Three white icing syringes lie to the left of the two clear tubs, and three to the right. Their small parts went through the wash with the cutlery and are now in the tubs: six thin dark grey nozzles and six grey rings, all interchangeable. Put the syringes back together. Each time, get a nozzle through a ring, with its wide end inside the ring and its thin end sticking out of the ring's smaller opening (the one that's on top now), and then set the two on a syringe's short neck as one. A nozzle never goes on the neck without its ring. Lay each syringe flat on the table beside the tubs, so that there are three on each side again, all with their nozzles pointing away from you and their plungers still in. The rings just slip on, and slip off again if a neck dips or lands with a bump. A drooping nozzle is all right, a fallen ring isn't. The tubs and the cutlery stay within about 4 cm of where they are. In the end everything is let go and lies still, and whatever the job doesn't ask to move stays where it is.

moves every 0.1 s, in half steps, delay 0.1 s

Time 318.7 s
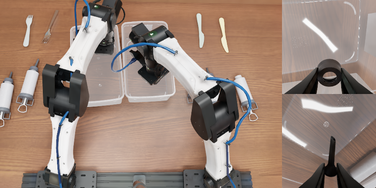C571 R525697330513599500569491572019 L474698361489598518502482598032

R508360510532442497500 L503404472542536514500
R511362507532440495500 L503410470542536514500
R511360507532440495500 L505406470542534514500
R512360503532440495500 L508406469544534515500
R514362501532442493500 L510410469546534515500
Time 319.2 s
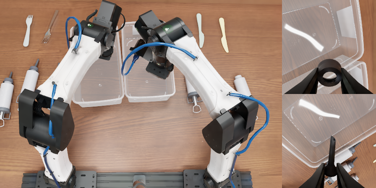C571 R528677331512598516542480589019 L476683357492588547523456587032

R516364500532442493500 L510416465544532515500
R517364498534442494500 L513420464543532517500
R518366494534442494500 L515422463543530517500
R521366491532442493500 L516422461545530517500
R523368489533444492500 L514424460546530515500
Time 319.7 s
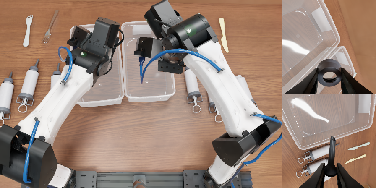C571 R531657331506594532509467594019 L480671352500570571541435564032

R523372489535446492500 L514426460546528515500
R523376483535446492500 L516430459545528517500
R522376479534446494500 L519434457545528517500
R517378473534446494500 L517436455545526517500
R510380469534446494500 L518436453545526517500
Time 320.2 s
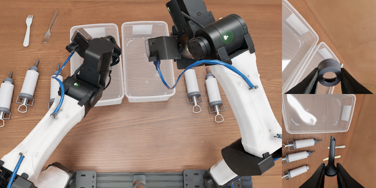C571 R535639331497588548479453585019 L483659346511545589554423532032

R499386463535446492500 L522436452545526517500
R493388459535446492500 L522438452545526517500
R485392453537448492500 L527440449545526517500
R476394447539448493500 L527442447545526517500
R467398441539448493500 L530442445546526515500
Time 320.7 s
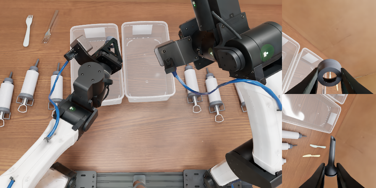C571 R535622328486579559453442566019 L486648339521517596562422500032

R458400436539448493500 L530444444546526515500
R453406433539450493500 L531444442547526518500
R451414430537452491500 L531446440547526518500
R470432445530466495500 L525460455534520514500
R472444448526472494500 L526462451534520514500
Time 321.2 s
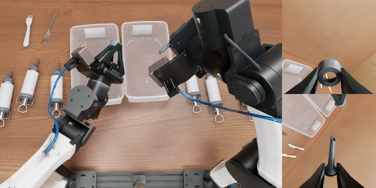C571 R524609319469568566434435536019 L490639331534490594566431469032

R463450448526476494500 L528452445540520512500
R456466446523482497500 L531444433549522512500
R464486454518492500500 L531444431550522514500
R492492467512500501500 L532450429550522516500
R510484478510504502500 L533450426552520517500
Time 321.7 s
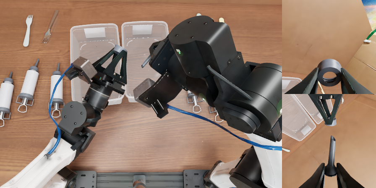C571 R513608310461564566426436519019 L494630322543468584564446446032

R517476488509506506500 L535450424553520517500
R513474487508504508500 L535452424552520517500
R512474486506502508500 L536458427552518517500
R512474486506502508500 L535468432547518518500
R509476488506502508500 L531482448536514515500
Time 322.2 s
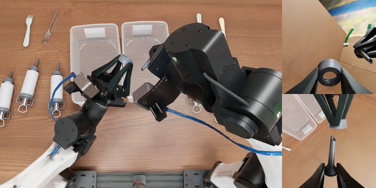C571 R513608310463563568426436519019 L499619310553444564561472425032

R508480492505502505500 L528484453530512513500
R503488495 L523484454526510511500
R500496500 L519482455527510509500
L516482461525510506500
L514488468519508507500
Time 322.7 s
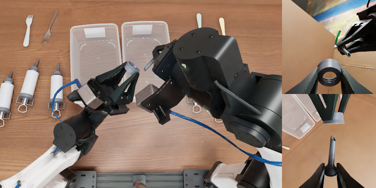C571 R514605308462560570428433518019 L502616303559437551558489419032

L513488470516508504500
L512482468518508502500
R498504501 L512482468518508502500
R498504501 L512482468518508502500
R498504501 L509480471516506502500
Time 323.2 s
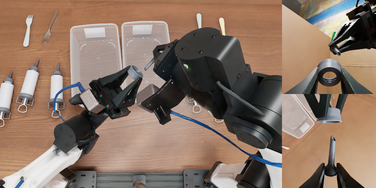C571 R515604308461560570428433518019 L504615300562435544556497417032

R495506503 L508482477512504501500
R495506503 L505484481510504500500
R497506503 L504484483508504500500
R498502501 L502484482508504500500
L502482484509504498500
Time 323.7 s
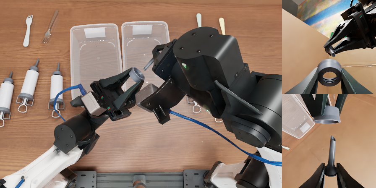C571 R514605308462560570428433518019 L505615299564435542555500416032

L502482484507504498500
L499484487505502497500
L498486491
L495486495
L497488497
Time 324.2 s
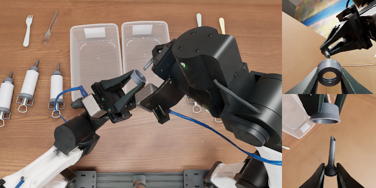C571 R514605309462561570428434518019 L505614297564434539554502416032

L498492500
L498496500
hold
hold
hold
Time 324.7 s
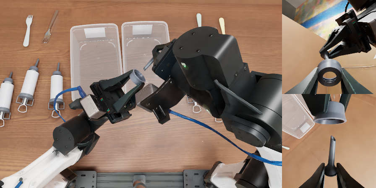C571 R514605308462560570428433518019 L505612297563433538554503416032

hold
R496506499500496498500
R492510498499494494500
R486516497500492492500
R484518496500492490500
R486520499498492489500
R488518497500496492500
R487518495499498494500
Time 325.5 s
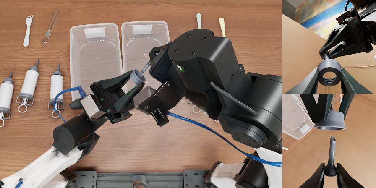C571 R513606307461561569426435516019 L505612297564433538554503416032

R485520492499498494500
R493512496
R498508500
R502504500
R502504500
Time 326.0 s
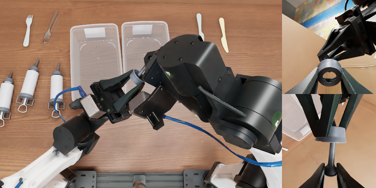C571 R510608306461563567423437514019 L505612297564433538554503416032

R502504500
R502504500
hold
R504498499
R505496497
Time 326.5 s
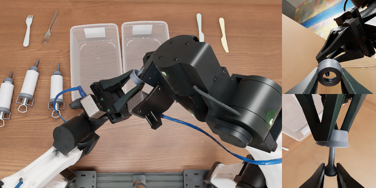C571 R510609307462563568423438515019 L505612297564433538554503416032

R505496497
R502496499
hold
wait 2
R493504494
R488508489500502502500
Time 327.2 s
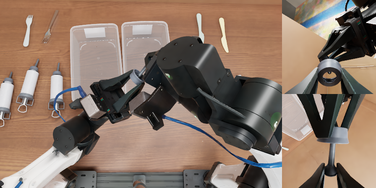C571 R511608306462563568424437515019 L505612297564433538554503416032

R485514486
R489514487
R493510488
R498504491
R498504491
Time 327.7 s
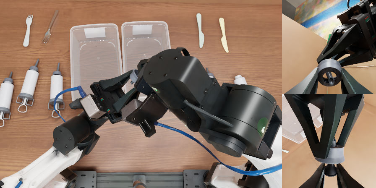C571 R507611303462563568424437515019 L505612297564433538554503416032

R498506491
R495508488
R496506491
R501502496
hold
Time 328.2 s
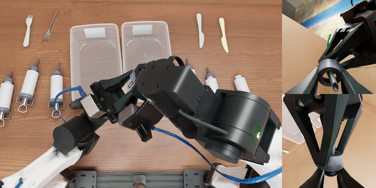C571 R506612301462562569424437515018 L505612297564433538554503416032

hold
hold
hold
hold
hold
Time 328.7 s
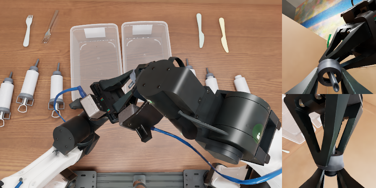C571 R506612301462562569424437516018 L505612297564433538554503416032

hold
R498502500500498500526
R498502500500498500526
R498502500500498500514
hold
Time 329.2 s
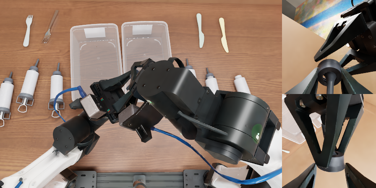C571 R506612301462562569424437516043 L505612297564433538554503416032

hold
hold
R510484484
R522468468
R539460468499506504500 L495486495503500497500
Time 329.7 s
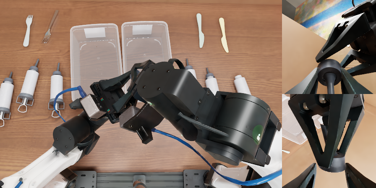C571 R507612299462563568423438515043 L505612297564433538553503416032

R545464482498516510500 L488470491506498491500
R554494505493528513500 L476444482512494484500
R562510517488536516500 L465424475517492480500
R550510516491530512500 L470440480513492482500
R551518521487534513500 L467442482513492482500
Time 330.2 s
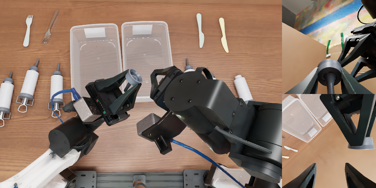C571 R517608296465564568428435524043 L502605294559427534554505416032

R554534525483538512500 L464438479513490481500
R546534523483534510500 L466442479511490480500
R546536522482532514505 L459436474512490478500
R550538524482536516505 L455436473512490476500
R542534521484530515500 L460446478511492480500
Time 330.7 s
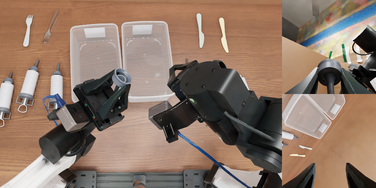C571 R527614300475569569439434544047 L496594288550418529558506419032

R542538521484534517500 L459446476512492478500
R548548524481538518500 L454442470512490476500
R537536519485530513500 L461452476509492480500
R539540518484532515505 L463458476509492482500
R546546522482536516505 L467468482506494485500
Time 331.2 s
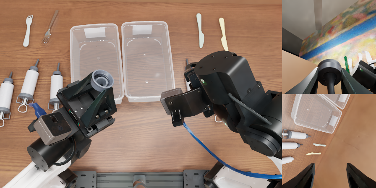C571 R537622304485573566456435562049 L489583283539411524561505421032

R537538517485530513500 L474476488505494489500
R537540517486532515500 L482482491502496490500
R544548521483536519500 L490490498501496494500
R539540516487530513500 L494494501
R539542518486532515505 L494496501
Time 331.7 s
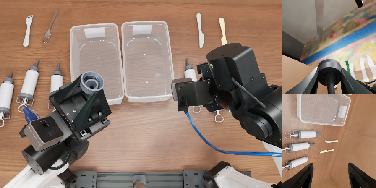C571 R547631307493579561475439576052 L487580281535409522562505422032

R545548519486536517505 L494496501
R537540515486530515500 L494496501
R537544515486532515500 L496496501
R543548519486536517500
R537544515486530515500
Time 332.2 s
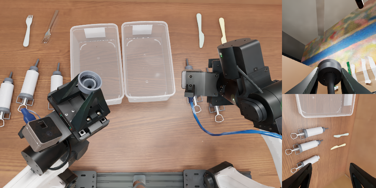C571 R555640310499583555496445583056 L486579281533408522563504423032

R539546516488532516505
R545552519487536518505
R540546514486530515500
R540548514486532515500
R545556519486536517500
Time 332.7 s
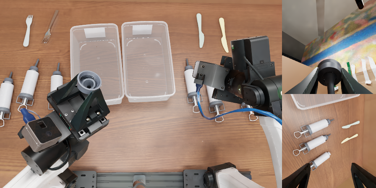C571 R565649313503587549518451585061 L486579281533408522563504423032

R539554518486532515500
R541558518484532517505
R545564519485536519505
R541556516486532517500
R542562514484532517500
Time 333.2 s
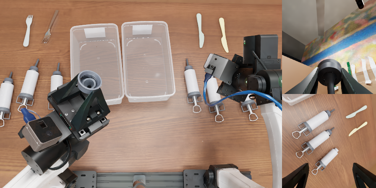C571 R574658316505590543540459582065 L486579281533408522563504423032

R547564520485536519500
R539560516486532517500
R542564512485534519500
R548566514487536519500
R544560513487532518500
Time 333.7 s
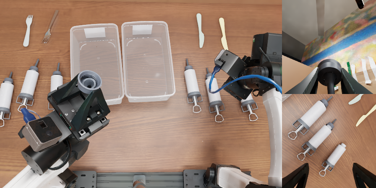C571 R583668319505593536559468574065 L486579281533408522563504423032

R543566510485534519500
R546568513487536519500
R543562510487534518500
R546568507485536519500
R549570510487538519500
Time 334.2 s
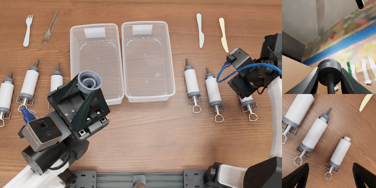C571 R592679321504595530576478561065 L486579281533408522563504423032

R544564507489534518500
R544568505487536519500
R546570507488538522500
R544566507489534520500
R540562504489532518500
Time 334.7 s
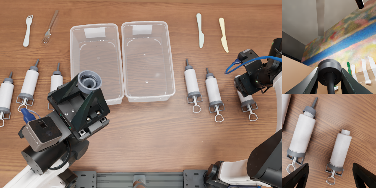C571 R601690323501597524589488544065 L486579281533408522563504423032

R534552504492528517500
R532550504494528515500
R528544505495524513500
R520536503495520511500
R516534500493516511500
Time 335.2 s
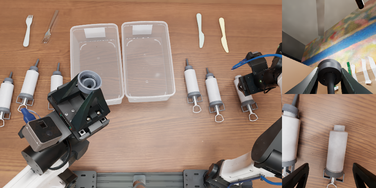C571 R607698324499598522595495530065 L486579281533408522563504423032

R516530500493514511500
R518528500496514509500
R519526505496514509500
R519524505498514508500
R519524505498514508500
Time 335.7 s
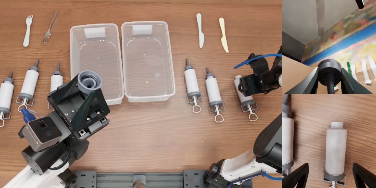C571 R609702324497598519597499524065 L486579281533408522563504423032

R517518506499512506500
R512516503497508505500
R509512504497506505500
R509510504499506506500
R509510504499506506500
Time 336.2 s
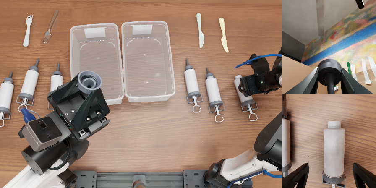C571 R610703324496598519598500521065 L486579281533408522563504423032

R509508504499506504500
R509504506
R507498506
R505496505
hold
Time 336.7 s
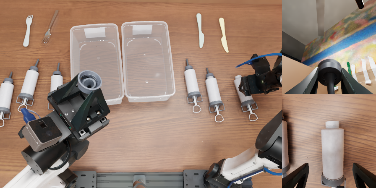C571 R611704324495598519598501519065 L486579281533408522563504423032

hold
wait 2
R500524500
R500546500500496500500
R496562499
R487574487491496504500
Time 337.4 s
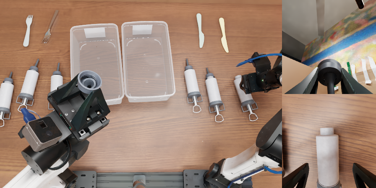C571 R613706327497597522598499519065 L486579281533408522563504423032

R484570488491498504500
R484566490493498504500
R482546487493496502500
R481532483493496502500
R483520484495498503494
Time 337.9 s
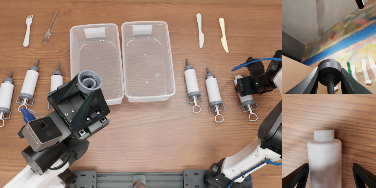C571 R613716328496598521598500519065 L486579281533408522563504423032

R485516486495498503494
R483516486495498503488
R483516486495496503488
R487514487496498501488
R493506494498498500488
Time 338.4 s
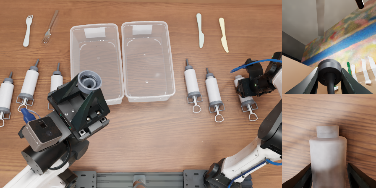C571 R612718327495598519598502519048 L486579281533408522563504423032

R494502499500498500488
R496500501500498500488
R496500499500498500494
R498500500500498500494
R497480495500498500494 L503510505497500503500
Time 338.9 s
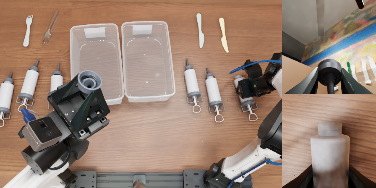C571 R612718326494598519598502519043 L486579281533408522563504423032

R498458491500498500504 L506520508494500507500
R501430488 L511538515488500514500
R510402492505500497500 L513554522485500519500
R522394510514500491500 L515558522485500519500
R513390524526494488500 L520572529480502524500
